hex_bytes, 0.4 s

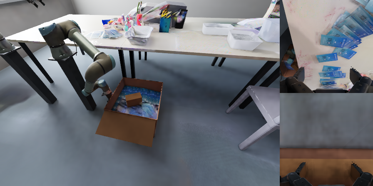R -322 1024 832, 25 97 -7, 26 0 96, 87. L -969 176 1376, 57 82 -8, 14 0 99, 88. Camera 450, -2 72 69, 100 2 0

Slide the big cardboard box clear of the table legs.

7AF8017E980080080000280080080080080080000D
